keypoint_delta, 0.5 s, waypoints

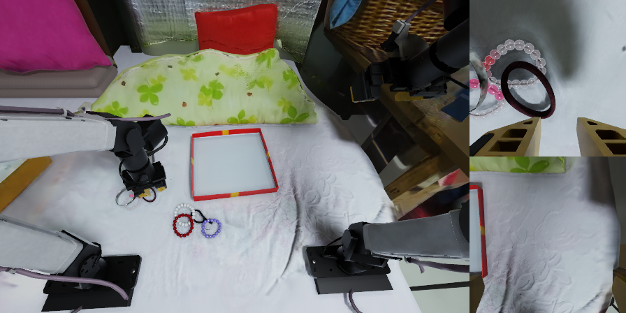R 333 247 371, -3 88 47, 100 -1 7, 94. L -225 517 269, 0 100 -2, 92 1 40, 25. Camera 556, 3 79 61, 100 -3 0

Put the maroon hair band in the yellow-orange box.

L498535499492501491500499495
